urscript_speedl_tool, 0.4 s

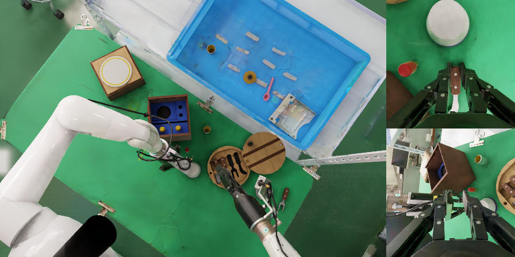R 95 1308 70, -46 50 73, 55 81 -21, 26. L -67 1524 109, 22 97 -14, -54 0 -84, 15. Camera 1539, 0 99 16, 100 0 0

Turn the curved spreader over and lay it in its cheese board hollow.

speedl(in_tool([0.000, 0.000, 0.000, 0.00, 0.00, 0.00]), a=5) # right
rq_move(181) # right
speedl(in_tool([0.023, -0.001, -0.081, 0.00, 0.00, 0.00]), a=5) # left
rq_move(248) # left
